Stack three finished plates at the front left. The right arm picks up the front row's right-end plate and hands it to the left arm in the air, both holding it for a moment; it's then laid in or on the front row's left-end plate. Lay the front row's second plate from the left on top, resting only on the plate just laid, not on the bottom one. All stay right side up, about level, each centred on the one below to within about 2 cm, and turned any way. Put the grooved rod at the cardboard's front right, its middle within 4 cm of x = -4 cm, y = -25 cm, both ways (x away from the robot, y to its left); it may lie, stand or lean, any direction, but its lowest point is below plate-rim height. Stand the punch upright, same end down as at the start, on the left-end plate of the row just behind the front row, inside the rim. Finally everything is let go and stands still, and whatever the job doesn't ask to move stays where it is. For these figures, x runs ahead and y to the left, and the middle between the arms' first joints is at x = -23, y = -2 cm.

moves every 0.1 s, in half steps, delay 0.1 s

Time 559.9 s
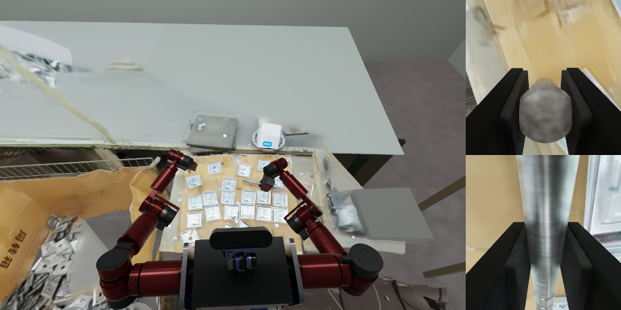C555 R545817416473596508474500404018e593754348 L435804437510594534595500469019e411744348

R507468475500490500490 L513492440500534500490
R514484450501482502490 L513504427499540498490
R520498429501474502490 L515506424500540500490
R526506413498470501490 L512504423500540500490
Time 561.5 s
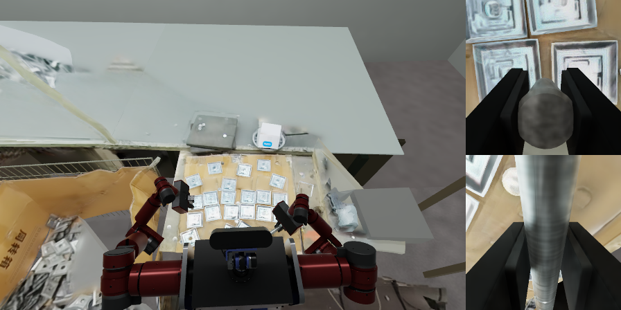C555 R564812344477596484558500419018e620785321 L448801373535594502504500400019e392774328

R520512423500470500490e507522454 L512506436500538500490
R513530452500484500490e506520452 L507518460500522500490
R503546476 L503530482
R503542489 L501530491
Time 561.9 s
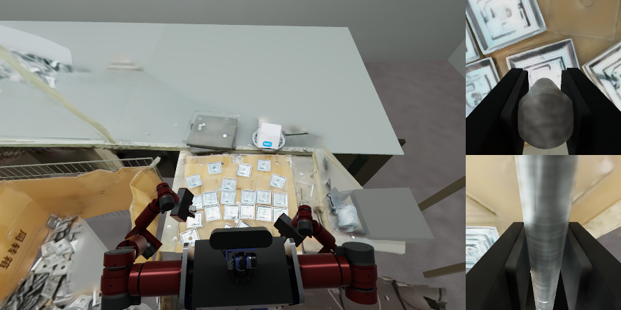C555 R567816331479596480570501429018e623789312 L450804362535594494483500401019e391776325

R503532495 L499524496
R501526498 L500518500
R503522497 L500516500
R502512499 L499510498
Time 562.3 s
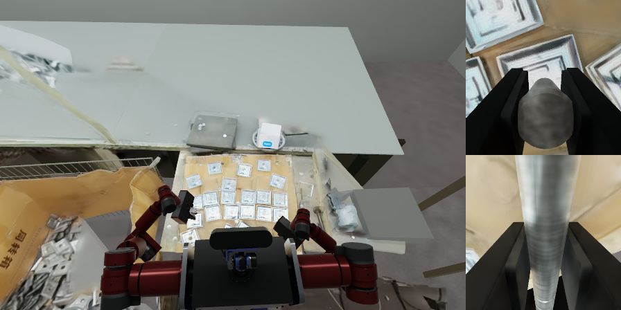C555 R567823330479596480570500429018e625790308 L450809361535594494483500401019e390778322

Re492504494
Re490504495
hold
hold
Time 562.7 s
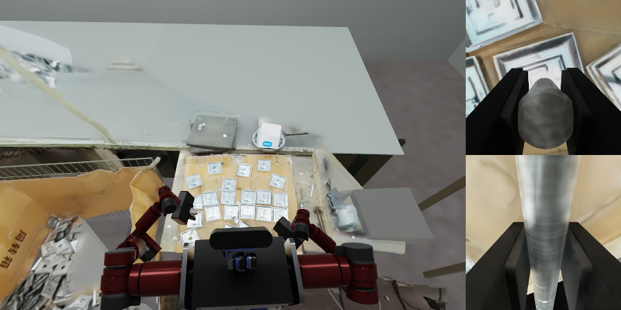C555 R567824330480596480570500429018e625790307 L450809361535594494483500401019e390779322

hold
R500500500500500500517 L500500500500500500522
R500500500500500500517 L500500500500500500522
R500500500500500500510 L500500500500500500513
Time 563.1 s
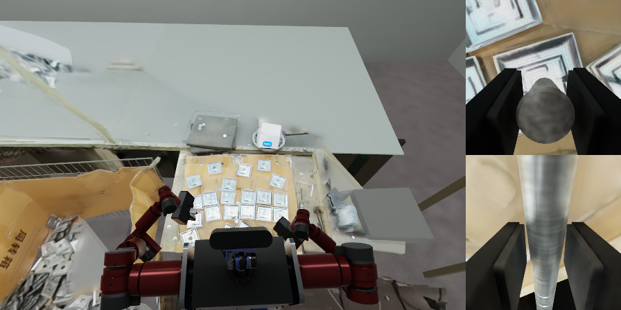C555 R567824330479596480570500429029e625790307 L450809361535594494483500401034e390779322

hold
hold
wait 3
R500482500 L500482500500500500520
R500464500 L500466500500500500520
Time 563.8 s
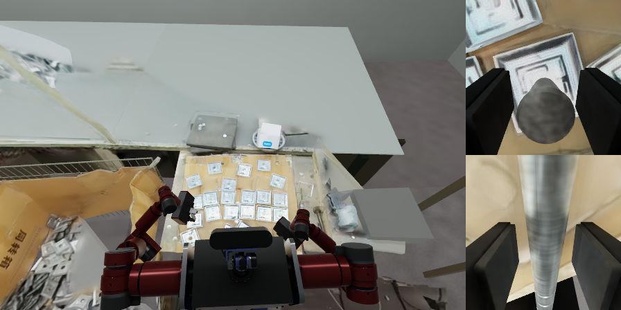C555 R568823330480596480570500429034e624790307 L450809361535594494483500401048e390778322

R498452507500500500525 L501454504502500499505
R499444511500500500525 L501446504
R502440529502500501510 L498444515
R505442544 L496448526
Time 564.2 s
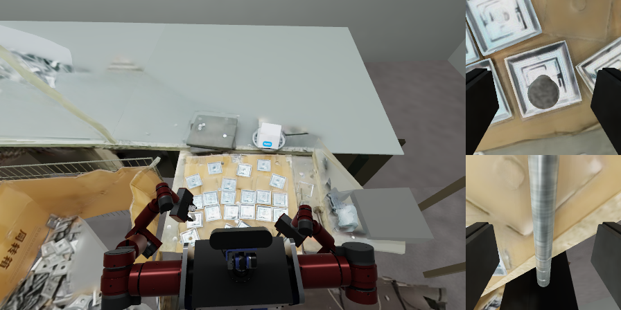C555 R568813332480596479571499429060e620789313 L450799361535594494483500402061e391774327

R506454540 L495458531
R504466532 L495470531
R501482518 L497484518
R500494506 L500494506
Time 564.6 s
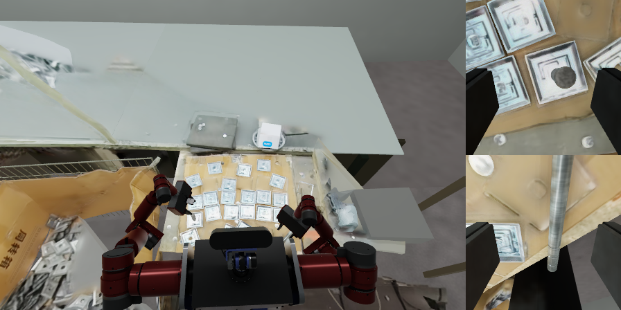C555 R569804339480596480571500429060e617785322 L449792367535594494483501402061e392769332

hold
hold
hold
hold
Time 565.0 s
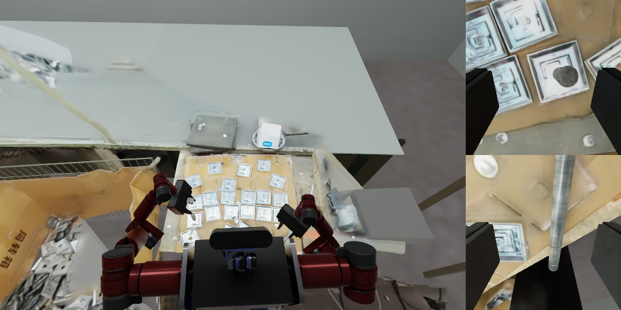C555 R569804339480596480571500429060e617785322 L449791367535594495483501401061e392768333

hold
hold
hold
hold
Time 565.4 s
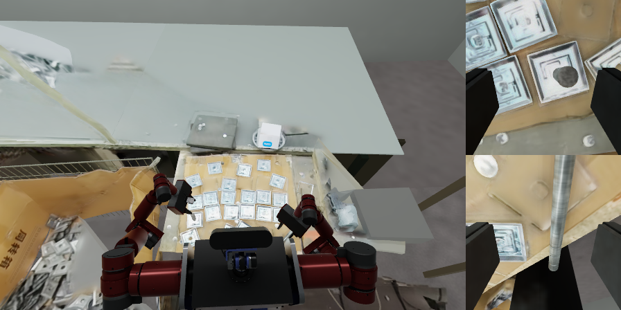C555 R569804339480596480571500429060e617785322 L449791367535594495483501401061e392768333

hold
hold
hold
hold
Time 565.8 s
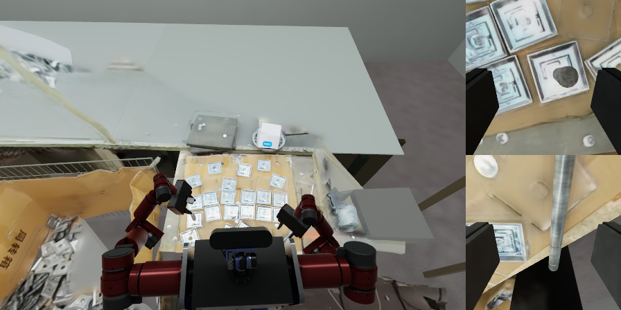C555 R569804339480596480571500429060e617785322 L449791367535594495483501401061e392768333

done
